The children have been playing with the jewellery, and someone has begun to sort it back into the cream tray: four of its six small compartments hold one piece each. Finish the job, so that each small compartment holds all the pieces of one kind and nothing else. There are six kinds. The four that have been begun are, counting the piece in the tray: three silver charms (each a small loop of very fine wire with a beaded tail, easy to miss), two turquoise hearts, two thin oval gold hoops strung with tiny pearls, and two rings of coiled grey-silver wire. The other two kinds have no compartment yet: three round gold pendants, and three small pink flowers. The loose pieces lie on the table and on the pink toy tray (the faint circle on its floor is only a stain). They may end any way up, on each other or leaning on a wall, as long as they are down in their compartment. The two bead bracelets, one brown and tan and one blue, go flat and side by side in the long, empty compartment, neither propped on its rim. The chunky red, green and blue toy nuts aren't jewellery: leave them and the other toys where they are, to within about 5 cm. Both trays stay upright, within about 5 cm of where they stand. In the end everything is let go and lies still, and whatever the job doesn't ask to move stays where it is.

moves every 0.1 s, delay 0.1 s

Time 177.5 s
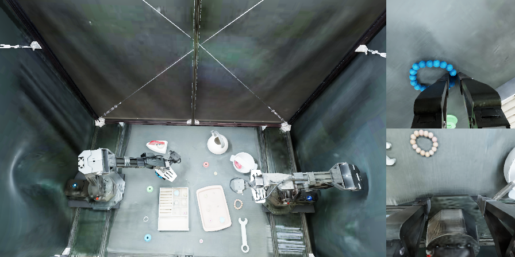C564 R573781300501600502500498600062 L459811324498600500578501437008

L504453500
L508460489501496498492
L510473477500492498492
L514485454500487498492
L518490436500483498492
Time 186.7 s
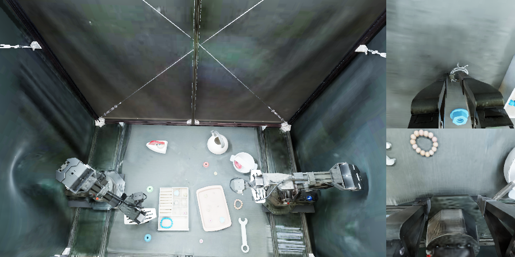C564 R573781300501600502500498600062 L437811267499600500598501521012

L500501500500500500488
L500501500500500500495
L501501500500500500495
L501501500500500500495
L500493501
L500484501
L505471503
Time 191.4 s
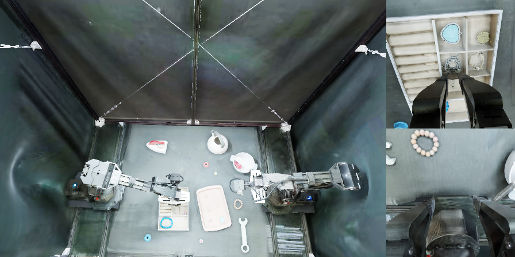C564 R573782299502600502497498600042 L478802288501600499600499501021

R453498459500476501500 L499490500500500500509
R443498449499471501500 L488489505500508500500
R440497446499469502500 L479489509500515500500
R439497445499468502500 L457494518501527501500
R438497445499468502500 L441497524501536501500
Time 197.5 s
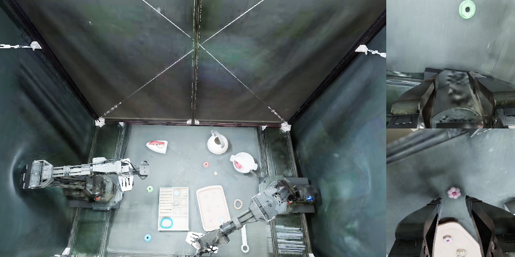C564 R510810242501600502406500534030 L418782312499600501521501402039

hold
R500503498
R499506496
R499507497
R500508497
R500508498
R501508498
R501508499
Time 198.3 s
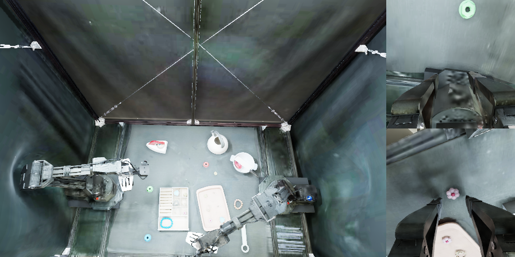C564 R509810242500600501406499534030 L418782312499600501521501402039

R501508499
R501508499
R501505498
R500503498
R500501498
R501501498
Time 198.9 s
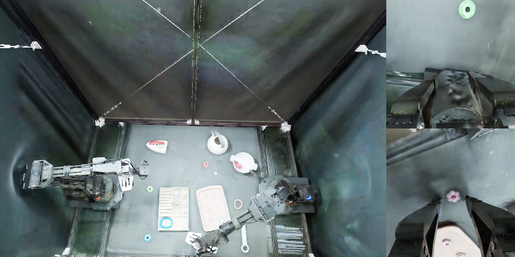C564 R509811242501600502406500534030 L418782312499600501521501402039

R501501498
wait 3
R500501500500499500470
R501501500500500500470
R501501500500500500483
R501501500500500500485
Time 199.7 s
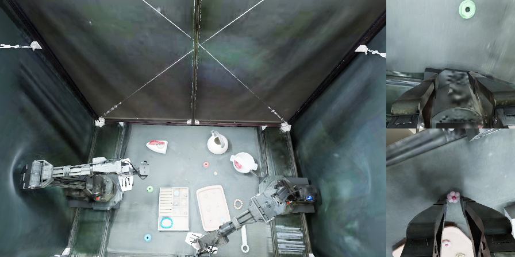C564 R509811242500600502406499534015 L418782312499600501521501402039

R501501500500500500485
R501501500500500500485
R501493500
R502485500
R498473505
R492462510
R479466529
R469476547
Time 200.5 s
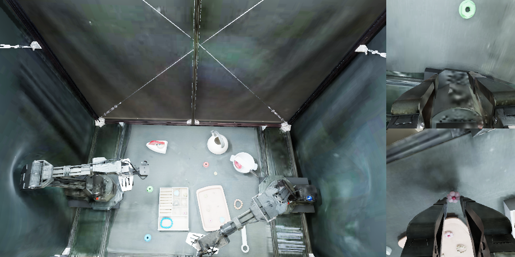C564 R510806242502600503406501533015 L418782312499600501521501402039

R461485563499502502490
R458488570499502502490
R460493569
R463496566
R472497550
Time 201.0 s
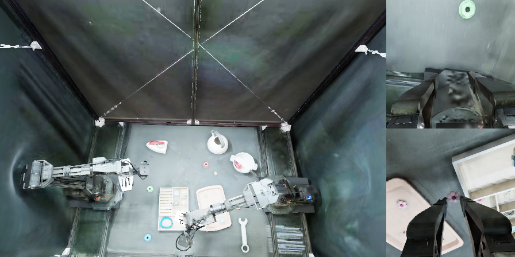C564 R495803267501600501405501533015 L418782312499600501521501402039

R480496536
R489495520
R494495509
R496496506
R497495505
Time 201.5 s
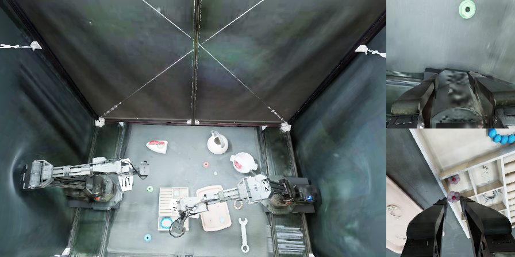C564 R489803278501600501406501534015 L418782312499600501521501402039

R497495505
R498495505
R498496505
R498496505
R498496503
R499497501
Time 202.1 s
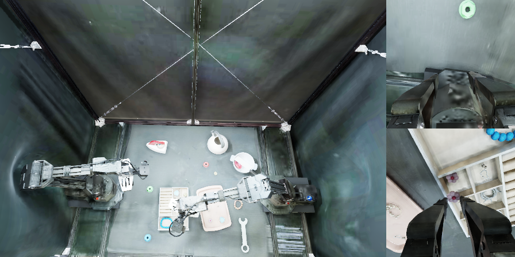C564 R489803279501600501406501534015 L418782312499600501521501402039

R499497500
R500498499
R500498499
R500498500
R500498499
R500498499
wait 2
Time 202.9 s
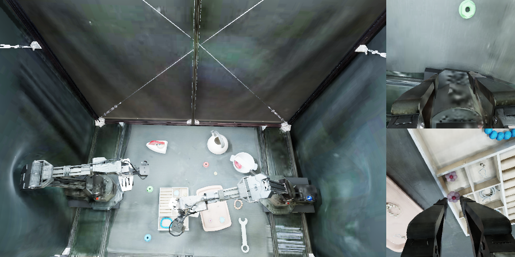C564 R489802279501600501406500534015 L418782312499600501521501402039

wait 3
R499504501
R499507502
R499509503
R499510503
R501510502
R502510503
R503510503
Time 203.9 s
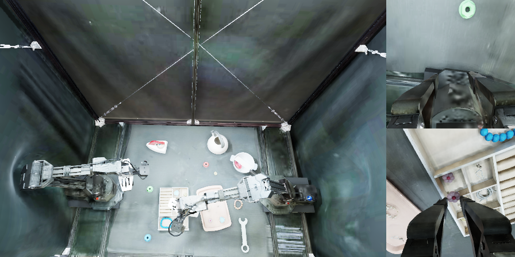C564 R488802279499600501406499534015 L418782312499600501521501402039

R503510503
R503510503
R503510503
R503509502
R502507501
R502504500
R502502500
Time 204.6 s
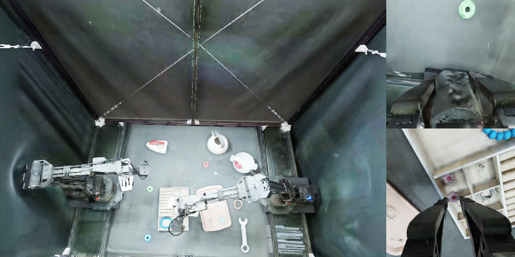C564 R488804279500600501406500534015 L418782312499600501521501402039

hold
hold
hold
R500499500500500500516
R500500500500500500516
R499494499500500500513
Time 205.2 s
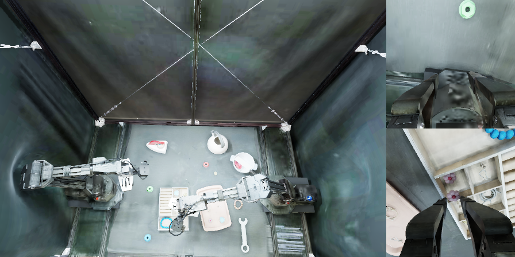C564 R488804279501600501406500534022 L418782312499600501521501402039

R500491500
R506487496500506501500
R512484493500512502500
R530485485500524502500
R544488477500533502500
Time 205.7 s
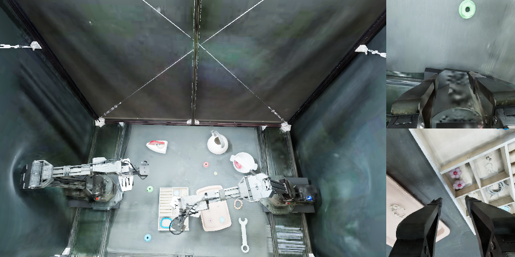C564 R493803280503600502411502545029 L418782312499600501521501402039

R555491469500539502500
R560492468500542502500
R554497473500537502500
R546500478500532502500
R529503485500520502500
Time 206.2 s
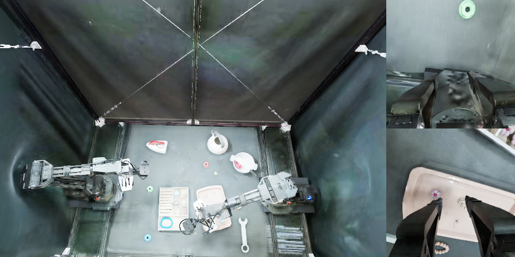C564 R515802270502600502453500588029 L418782312499600501521501402039

R517504491500510501500
R506502495500504501500
R502500498
R500498498
R500497498
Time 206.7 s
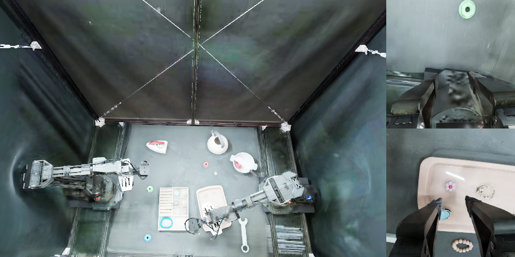C564 R521804267502600502466499594029 L418782312499600501521501402039

R500497497
R499497497
R500498498
R499498499
hold
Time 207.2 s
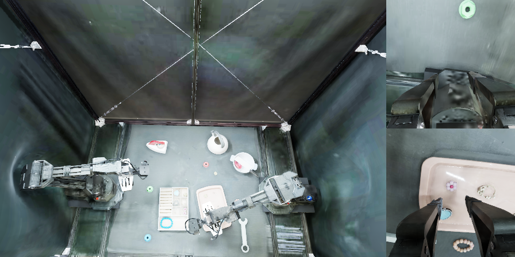C564 R521803267501600502466499594029 L418782312499600501521501402039

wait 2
R499508500
R499517499
R500522499
R502525500
R502520501
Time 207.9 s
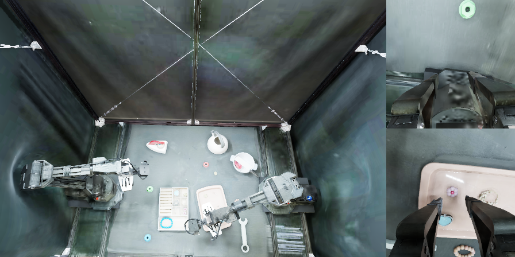C564 R520806266500600501466499594029 L418782312499600501521501402039

R503516501
R502511501
R503508501
R503507501
R502506501
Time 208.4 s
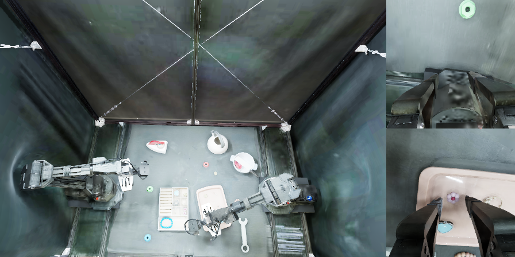C564 R520809266500600501466499594029 L418782312499600501521501402039

R502506501
R502506501
R502504501
R502503501
R501502500
hold
